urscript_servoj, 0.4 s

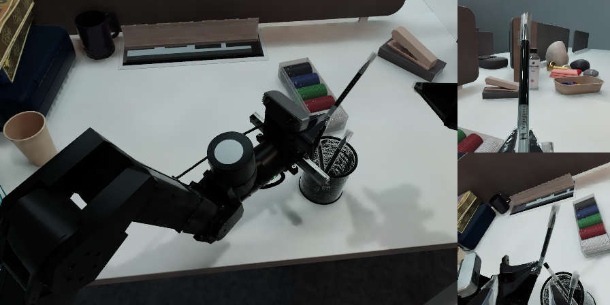R joints -11 43 49 -27 -36 20, 280 -255 289, 85 42 -31, 22 -82 -53, 37. L joints -49 127 66 72 12 -3, 362 -165 162, 48 -86 17, -87 -48 3, 7. Camera -31 35 605, 61 -8 -79, -12 -99 0
servoj([-0.1948, 0.7544, 0.8493, -0.4680, -0.6207, 0.3408]) # right
rq_move(148) # right
servoj([-0.8536, 2.2098, 1.1527, 1.2494, 0.2135, -0.0493]) # left
rq_move(234) # left

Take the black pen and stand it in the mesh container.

rq_move(151) # right
servoj([-0.8447, 2.2895, 1.2755, 1.4162, 0.3227, -0.0859]) # left
rq_move(255) # left
